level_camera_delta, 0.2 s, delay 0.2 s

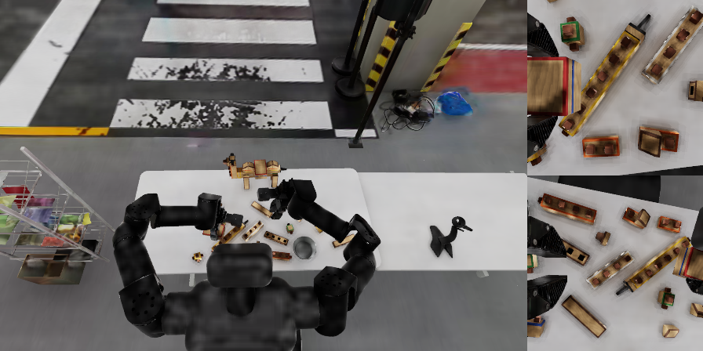R 66 1198 547, -26 96 -3, -16 -1 99, 21. L -203 1314 504, -3 100 1, -16 0 -99, 63. Camera 1429, 1 85 53, 100 -2 0

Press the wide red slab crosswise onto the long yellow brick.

R500500500500500500501 L554521484500564500485
